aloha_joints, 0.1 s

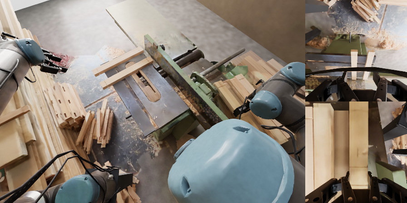R joints 41 -102 133 -121 -90 -72, 327 -429 113, 0 0 -100, -38 92 0, 48. L joints 110 -86 106 -121 -124 70, 509 417 257, 34 -47 -82, 81 59 0, 71. Camera 73 3 753, 44 0 -90, 0 -100 0
[1.918, -1.508, 1.855, -2.109, -2.157, 1.229, 0.81, 0.709, -1.778, 2.319, -2.110, -1.575, -1.251, 0.55]

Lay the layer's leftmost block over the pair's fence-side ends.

[1.918, -1.508, 1.855, -2.109, -2.157, 1.229, 0.80, 0.711, -1.859, 2.204, -1.918, -1.575, -1.249, 0.09]
